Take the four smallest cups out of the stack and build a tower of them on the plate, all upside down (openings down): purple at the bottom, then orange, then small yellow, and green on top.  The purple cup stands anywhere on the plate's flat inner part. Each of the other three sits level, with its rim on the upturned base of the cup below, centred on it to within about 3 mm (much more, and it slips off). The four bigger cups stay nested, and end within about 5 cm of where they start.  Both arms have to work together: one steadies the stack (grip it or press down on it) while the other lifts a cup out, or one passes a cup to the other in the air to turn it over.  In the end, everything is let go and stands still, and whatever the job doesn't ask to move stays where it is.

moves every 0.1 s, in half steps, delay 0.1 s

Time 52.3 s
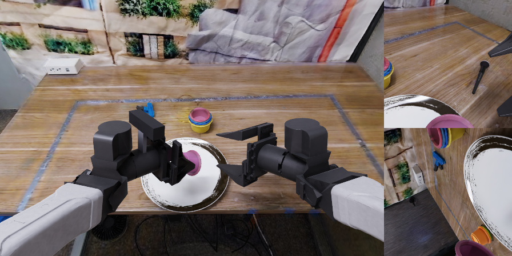C546 R514610340436539566500586449074 L495620340574534558566482427049

R500482421497480497500 L478506552485474534500
R499484427497482497500 L478518552481474535500
R498486436499482496500 L475524549477474534500
R496490451499484498500 L477524549477476534500
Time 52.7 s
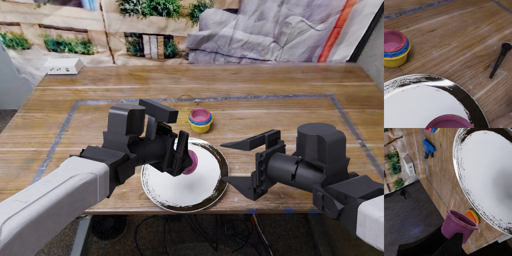C546 R515607329434543562505585447074 L493623343560555557576482437049

R494496460499486498500 L477520550479476533500
R493500471500488500500 L479520550479476533500
R492502479500490500500 L479522548477476534500
R491504484498490501500 L480526545477474534500
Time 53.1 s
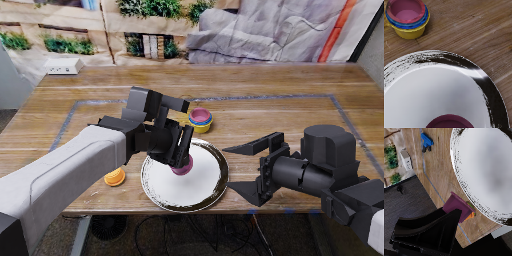C546 R515605325433543560507585447074 L489628346544575549584486447049

R491506484498492501500 L480526545477474534500
R491506484498492501500 L483524541479476529500
R493506483498492501500 L484520538485478525500
R492504486498492501500 L489520533491484519500
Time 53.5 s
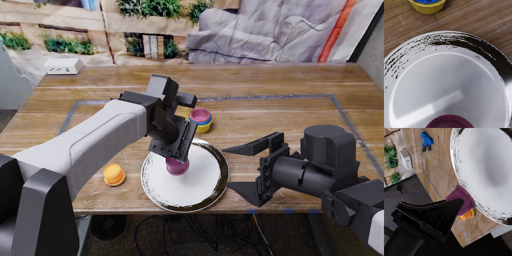C546 R515605325432543560507585447074 L487632349527588538590491457049

R492504486498492501500 L495522526496488514500
R492504486498492501500 L501536516495494512500
R492504486498492501500 L503544510495496512500
R492504486498492501500 L504542507495498512500
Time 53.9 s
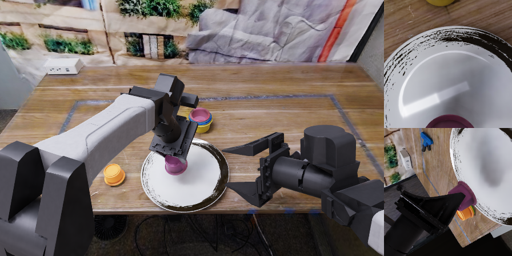C546 R515606325432543559507585447074 L486635351520591535592495461049

R494504487498492501500 L502540508497498509500
R495504491 L502538508497498509500
R498502494 L500540506497498509500
R499502496 L502540506497498509500
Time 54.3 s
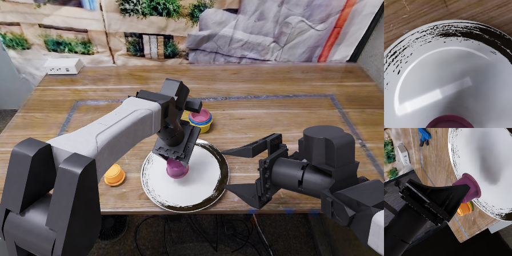C546 R515606324430543557509584447074 L487638350517593533592497461049

R499504498 L501540504496498507500
L499542502496498507500
L499544502496496507500
L498544499494496508500
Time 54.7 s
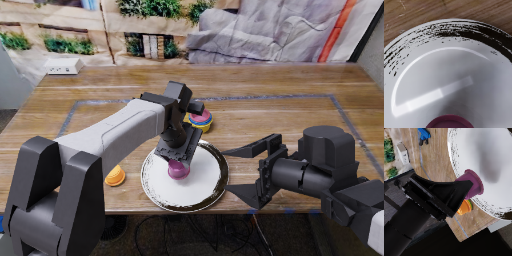C546 R514606323430543557509584447074 L488640351517593533592498460049

L495540497494498508500
L495536497494498508500
L494532500496498507500
L494532500496498507500
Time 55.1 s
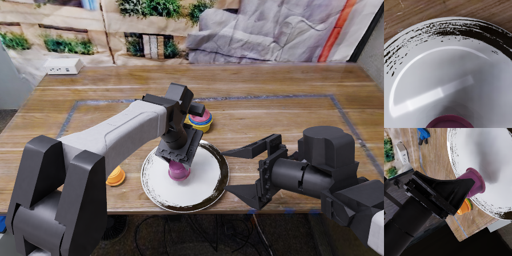C546 R514606323430543557509584447074 L488642350516593533592498460049

L494532500496498507500
L496532499496498507500
L496532499495498506500
L495528497495498506500
L496520499
L496518501
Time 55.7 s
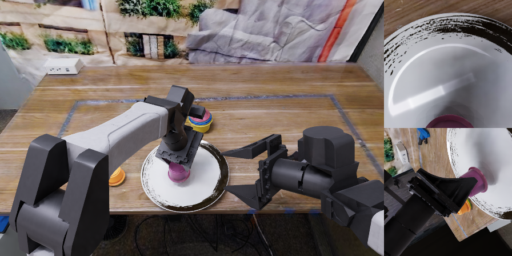C546 R514606323430543557509584447074 L488643350515594532592499460049

L496518501
L496518501
L496518501
L498518501
L498514499
L498510499
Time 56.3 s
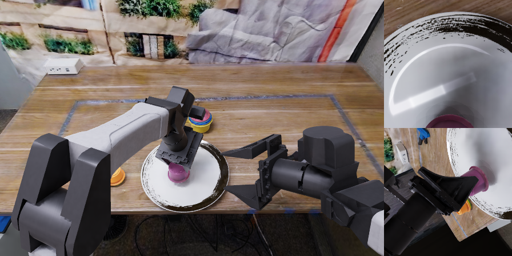C546 R514606323430543557509584447074 L488645350514594531592500461049

L500506500
L500504500
L500506500
L500504500
L499504498
L500504500
L499506498
L500504500
L499504498
L500504500
L500510500
L500516500496498501500
L499522498
L499524498
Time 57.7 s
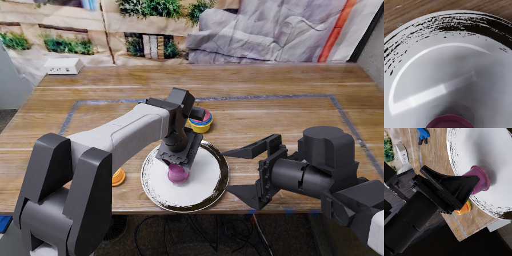C546 R514606323430543557509584447074 L488646351513594531592500461049

L500514500
L500508500
L500506500
L500506500
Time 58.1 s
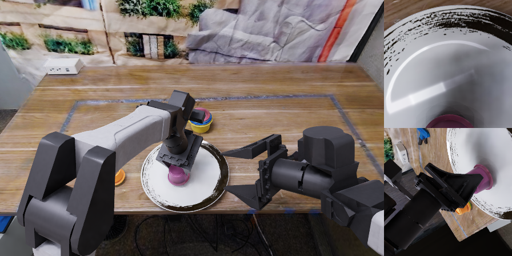C546 R514606323430543556509584447074 L488648350513595530592500461049

L500506500
L500504500
hold
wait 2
L500500500499500502526
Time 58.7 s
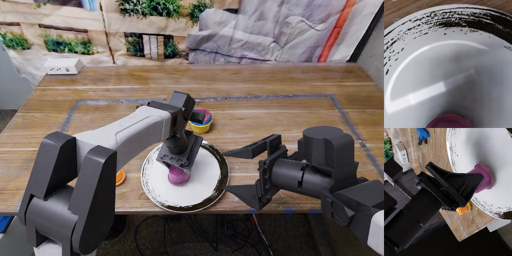C546 R514606323430543556509584447074 L488648350513595530592500462049

L500500500499500502526
L500498500500500500517
L500494500
L500494500
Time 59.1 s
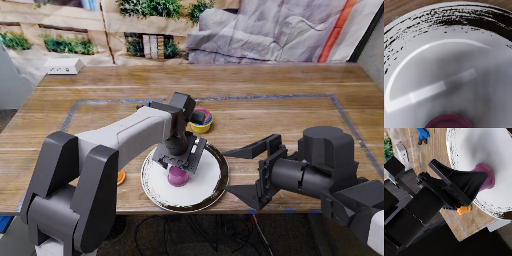C546 R514606323430543556509584447074 L487649350512595529592500462075

L500494500
L500494500
L500494500
L500492500
L501482502504502499500
L501470504508502498500
L504446505513502494500
L504422507519500492500
L495402510524498491500
L484390511526496488500
L456406507522488491500
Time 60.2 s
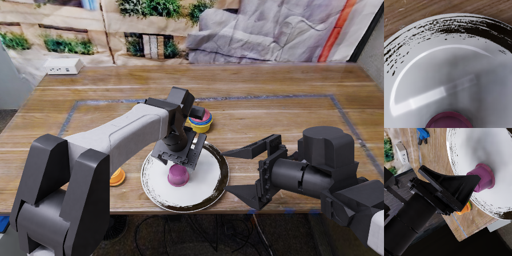C546 R514606323430543556509584447074 L488642351514593535592500462074

L430430504515482494500
L436454502509484495500
L430466502507482496500
L427470499505480496500
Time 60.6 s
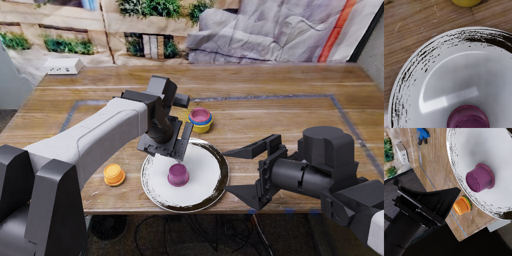C546 R514606323430543556509584447074 L479635352513590541595500469074

L418466499507478496500
L409462502507476494500
L409462502507476494500
L410464499507476496500
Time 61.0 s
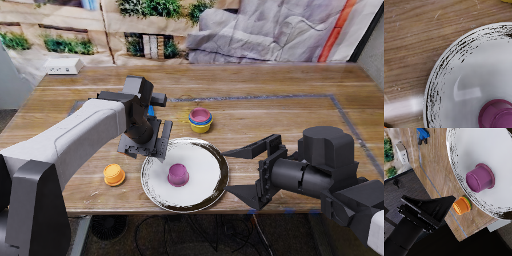C546 R514606323430543556509584447074 L466634352508591542598500481074

L413466494505478496500
L414468492505478494500
L419468493505480494500
L422468492505480494500
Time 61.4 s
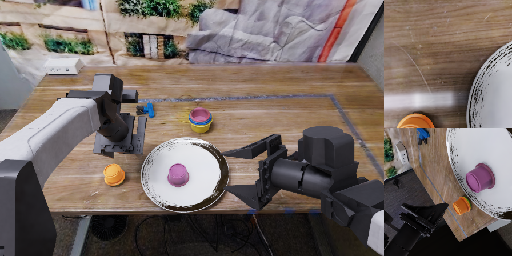C546 R514606323430543556509584447074 L450633353502590543600500496074

L429468492505482494500
L455468495507490496500
L474474497505496496500
L489480497
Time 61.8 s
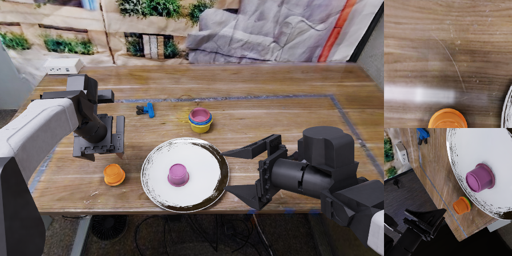C546 R514606323430543556509584447074 L439633352498591542600499507074

L498496499502502499500
L501508496500502500500
L501512496498502501500
L503516495496504501500
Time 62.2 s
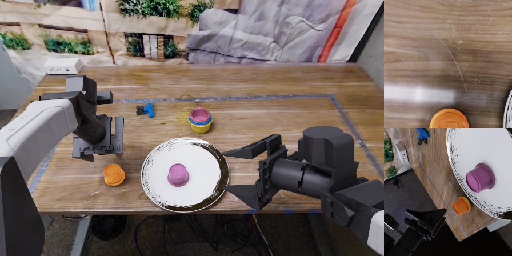C546 R514606323430543556509584447074 L439634351498591541600499507074

L501518498
L503524497496504501500
L503526497494504502500
L504522499494504502500
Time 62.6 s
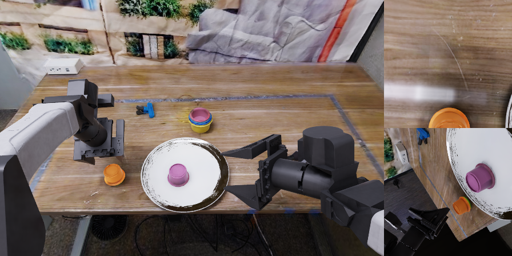C546 R514606323430543556509584447074 L439637351498592540600499507074

L504520499494504502500
L504518499497504503500
L502512499
L501508498
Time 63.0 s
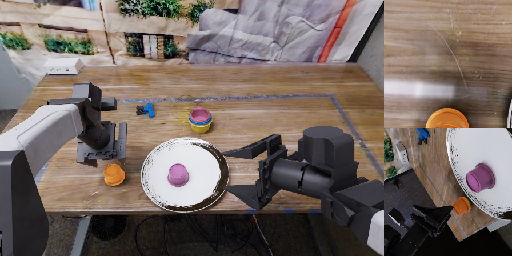C546 R514606323430543556509584447074 L440640351499592538600499506074

L499504498
L498504499
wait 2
L496516501497502503500
L495524504495502504500
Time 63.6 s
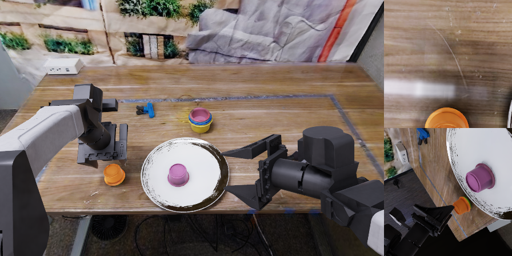C546 R514606323430543556509584447074 L440640351498593538600499506074

L495530504493500504500
L494520502495500504500
L497514503497502503494
L499510502499502502494
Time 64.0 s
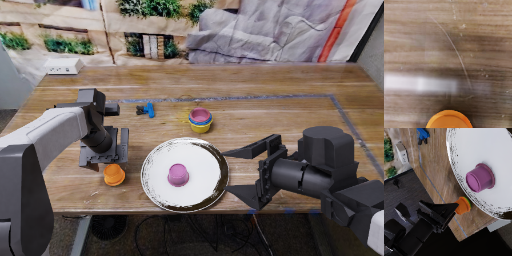C546 R514606323430543556509584447074 L439645350497594534600501506071

L499514502496502501500
L500518500
L500518500494502502500
L500512500
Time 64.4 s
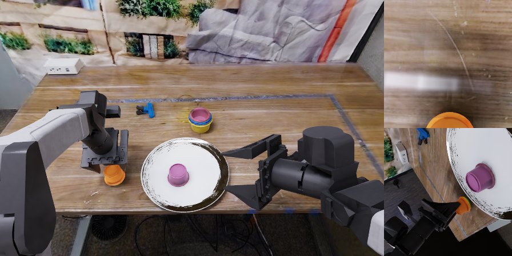C546 R514606323430543556509584447074 L439647350497595533600501507068

L500508500
hold
hold
hold
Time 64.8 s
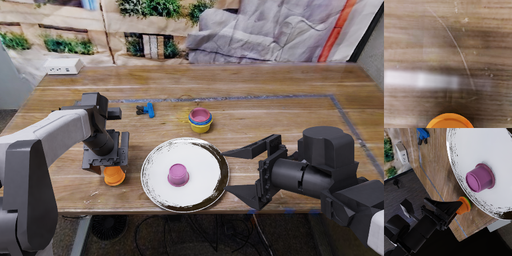C546 R514606323430543556509584447074 L439648350497595531600501506068

L499498502500502500494
L499498502500502500494
L501498502500502500488
L501498502500502500494
L499498502500502500488
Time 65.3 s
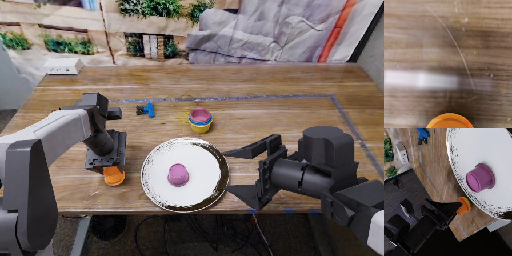C546 R514606323430543556509584447074 L439648350497595531600501506052

L501498502500502500494
L501498502500502500488
L501498502500502500494
L501498502500502500494
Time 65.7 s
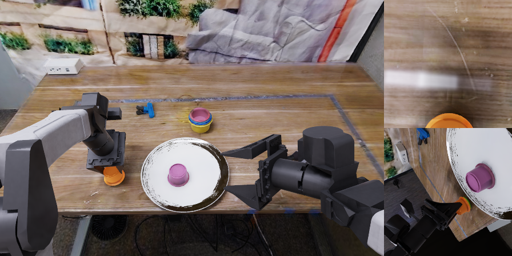C546 R514606323430543556509584447074 L439648350497595531600501506046

L501498502500502500494
L501498502500502500504
hold
hold
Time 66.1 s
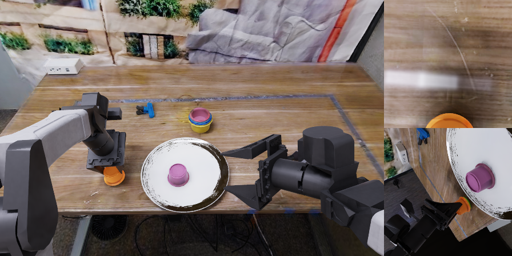C546 R514606323430543556509584447074 L439648350497595531600501506045

hold
hold
hold
hold
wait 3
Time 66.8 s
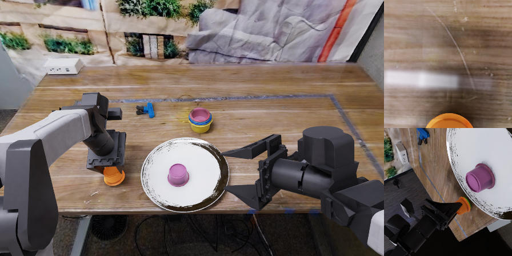C546 R514606323430543556509584447074 L439649350497595531600502506045

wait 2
L499488504504500501500
L499478504506500500500
L498452507515500502500
L499426511521500502500
L501398512530500502500
L506376513536502502500
L528386509532508501500
L547404503525512499500
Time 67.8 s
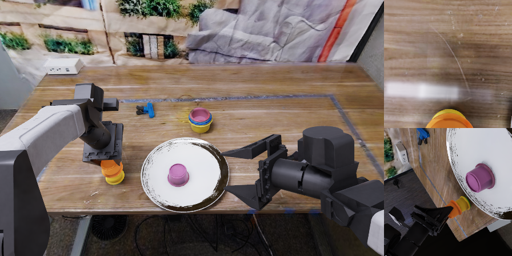C546 R514606323430543556509584447074 L440638352496591540600502505045

L570434498514518498500
L580450495508520498500
L579456498508520498500
L577456500507520496500
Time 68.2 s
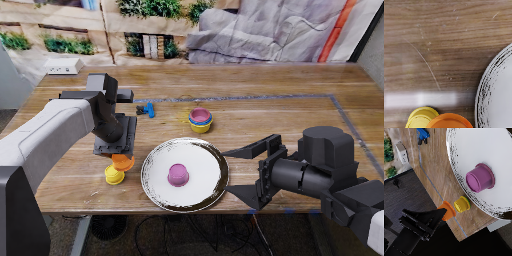C546 R514606323430543556509584447074 L451631351501590543600502494045

L579460500505520496500
L585466500505522494500
L563478500503516495500
L562488498498516494500
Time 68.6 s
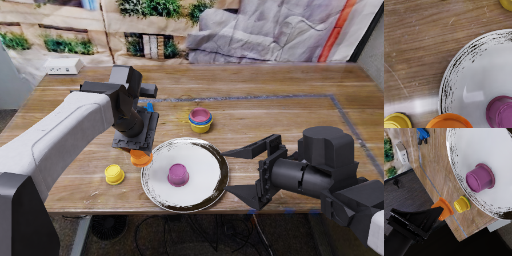C546 R514606323430543556509584447074 L465626351507589544598501481045

L568494497496516495500
L581490499496520495500
L564490498498516494500
L562488498500516494500
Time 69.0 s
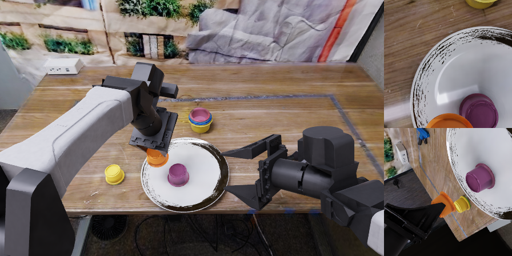C546 R514606323430543556509584447074 L476626350512591540596500471045

L562488498498516494500
L548488500499512496500
L539498499499510496500
L527506498498506499500
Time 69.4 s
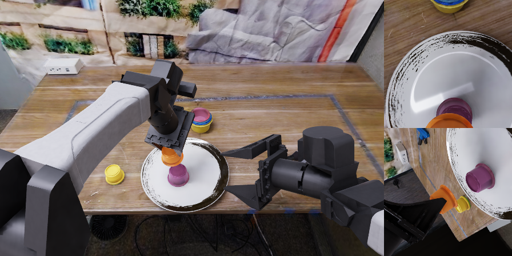C546 R514606323430543556509584447074 L485625350517591538593498463045

L515522500496502501500
L509530502495502504500
L502528501
L499526502499500502500
